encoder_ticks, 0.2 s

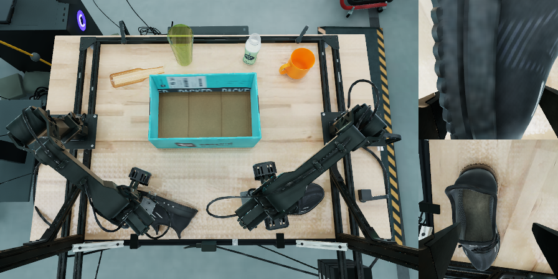R joints 38 114 100 -80 -1 28, -224 -175 139, 1 -9 -100, 99 17 -1, 80. L joints -46 107 70 -57 -1 -24, -220 239 51, 9 3 -100, -92 38 -7, 80. Camera -244 -4 981, 22 0 -98, -1 -100 0
2475,3344,3187,1135,2035,2368,80,1524,3262,2847,1395,2031,1777,80

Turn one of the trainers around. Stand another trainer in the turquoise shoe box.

2479,3348,3113,1209,2032,2367,80,1525,3269,2855,1394,2030,1777,80
